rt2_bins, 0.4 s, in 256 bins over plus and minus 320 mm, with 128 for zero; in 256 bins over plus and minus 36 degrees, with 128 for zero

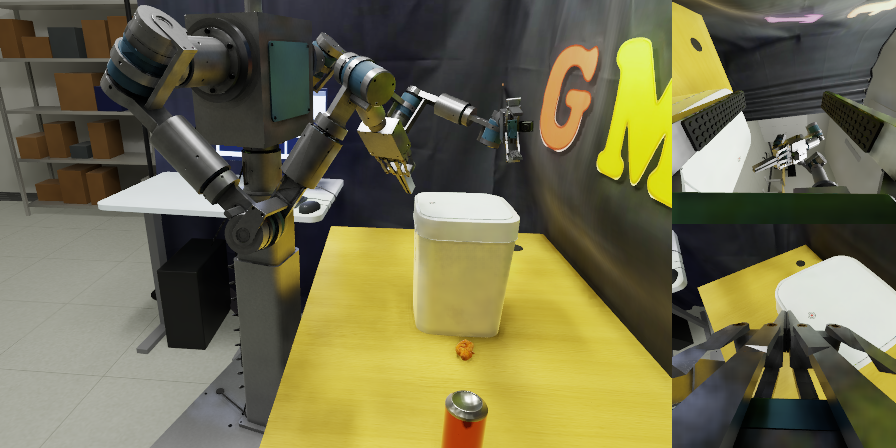R 378 6 335, 19 65 -74, 96 -28 0, 0. L 601 119 446, 14 -99 -1, -12 -3 99, 93. Base. Camera 591 -1022 620, -34 88 -34, 93 36 0

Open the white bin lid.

0 136 130 126 128 129 129 255 128 128 128 128 128 128 1 128 128 128
